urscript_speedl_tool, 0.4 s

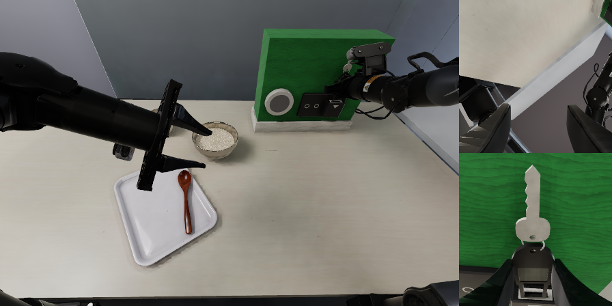R 337 256 540, 2 35 93, 99 -10 2, 31. L -47 226 234, 84 52 16, 23 -60 77, 47. Camera 459, 1 71 70, 100 -2 0

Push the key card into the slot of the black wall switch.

speedl(in_tool([-0.001, 0.003, 0.004, -0.01, 0.00, -0.01]), a=5) # right
rq_move(255) # right
speedl(in_tool([0.000, 0.000, 0.000, 0.00, 0.00, 0.00]), a=5) # left
rq_move(130) # left
